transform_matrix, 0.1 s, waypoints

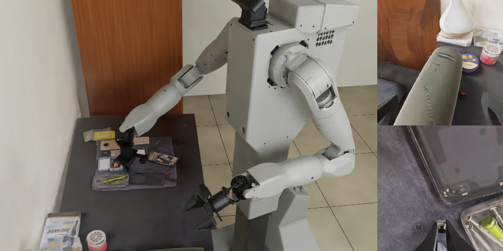R 493 -359 21, 0 0 -100, 71 71 0, 9. L 439 246 245, 92 -1 -38, -2 -100 -1, 89. Base. Camera 847 1132 1306, -34 -75 -56, -91 41 0
right matrix: -0.706 0.708 0.002 0.493 0.708 0.706 0.002 -0.359 0.000 0.003 -1.000 0.021; gripper: 0.009
left matrix: 0.380 -0.017 0.925 0.439 -0.018 -1.000 -0.011 0.246 0.925 -0.013 -0.381 0.245; gripper: 0.089
base: 0.000 0.000 0.000

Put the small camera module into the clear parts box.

right matrix: -0.849 0.529 -0.004 0.501 0.529 0.849 0.015 -0.389 0.012 0.011 -1.000 0.062; gripper: 0.003
left matrix: 0.379 -0.017 0.925 0.439 -0.019 -1.000 -0.010 0.246 0.925 -0.014 -0.379 0.245
base: 0.000 0.000 0.001
